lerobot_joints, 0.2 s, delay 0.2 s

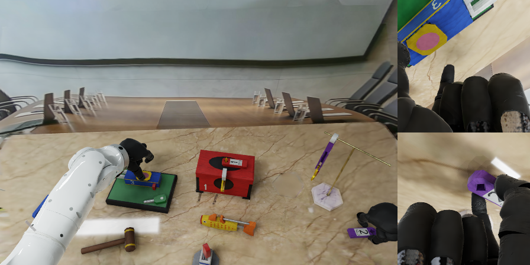R joints -106 -34 87 -70 -65 -31 -15, 370 -479 22, 0 40 -92, -100 0 0, 22, tips 9 -128 188, 11 -162 187, -3 -130 114, 11 -124 105, 25 -126 96. L joints 58 -63 -58 -69 74 -21 -20, 587 198 92, -5 -14 -99, 98 -19 -2, 54, tips -32 123 206, -25 181 194, -25 138 99, -4 131 97, 12 130 94. Camera 33 23 810, 70 -2 -71, -5 -100 -2
{"right_j1.pos": -105.5, "right_j2.pos": -34.4, "right_j3.pos": 87.2, "right_j4.pos": -70.2, "right_j5.pos": -64.7, "right_j6.pos": -30.7, "right_j7.pos": -15.0, "right_grip.pos": 23, "right_thumb_x.pos": 9.0, "right_thumb_y.pos": -128.3, "right_thumb_z.pos": 187.7, "right_index_x.pos": 11.1, "right_index_y.pos": -161.7, "right_index_z.pos": 187.2, "right_middle_x.pos": -3.4, "right_middle_y.pos": -130.1, "right_middle_z.pos": 113.9, "right_ring_x.pos": 11.1, "right_ring_y.pos": -123.6, "right_ring_z.pos": 105.0, "right_little_x.pos": 24.9, "right_little_y.pos": -126.4, "right_little_z.pos": 96.3, "left_j1.pos": 57.6, "left_j2.pos": -62.7, "left_j3.pos": -58.1, "left_j4.pos": -69.1, "left_j5.pos": 74.1, "left_j6.pos": -21.0, "left_j7.pos": -20.0, "left_grip.pos": 53, "left_thumb_x.pos": -32.2, "left_thumb_y.pos": 122.8, "left_thumb_z.pos": 205.8, "left_index_x.pos": -25.2, "left_index_y.pos": 181.4, "left_index_z.pos": 193.8, "left_middle_x.pos": -24.7, "left_middle_y.pos": 138.2, "left_middle_z.pos": 98.8, "left_ring_x.pos": -3.8, "left_ring_y.pos": 130.6, "left_ring_z.pos": 97.4, "left_little_x.pos": 11.7, "left_little_y.pos": 129.6, "left_little_z.pos": 93.7}

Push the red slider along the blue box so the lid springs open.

{"right_j1.pos": -144.9, "right_j2.pos": -28.3, "right_j3.pos": 121.0, "right_j4.pos": -93.7, "right_j5.pos": -75.4, "right_j6.pos": -20.8, "right_j7.pos": -19.8, "right_grip.pos": 0, "right_thumb_x.pos": 9.0, "right_thumb_y.pos": -128.2, "right_thumb_z.pos": 187.8, "right_index_x.pos": 11.0, "right_index_y.pos": -161.7, "right_index_z.pos": 187.2, "right_middle_x.pos": -3.4, "right_middle_y.pos": -130.1, "right_middle_z.pos": 113.9, "right_ring_x.pos": 11.1, "right_ring_y.pos": -123.6, "right_ring_z.pos": 105.1, "right_little_x.pos": 24.9, "right_little_y.pos": -126.4, "right_little_z.pos": 96.3, "left_j1.pos": 56.8, "left_j2.pos": -68.6, "left_j3.pos": -44.2, "left_j4.pos": -79.1, "left_j5.pos": 93.7, "left_j6.pos": -8.6, "left_j7.pos": -36.5, "left_grip.pos": 56, "left_thumb_x.pos": -32.0, "left_thumb_y.pos": 122.9, "left_thumb_z.pos": 205.8, "left_index_x.pos": -25.1, "left_index_y.pos": 181.2, "left_index_z.pos": 193.7, "left_middle_x.pos": -24.7, "left_middle_y.pos": 138.2, "left_middle_z.pos": 98.8, "left_ring_x.pos": -3.8, "left_ring_y.pos": 130.6, "left_ring_z.pos": 97.4, "left_little_x.pos": 11.7, "left_little_y.pos": 129.6, "left_little_z.pos": 93.7}
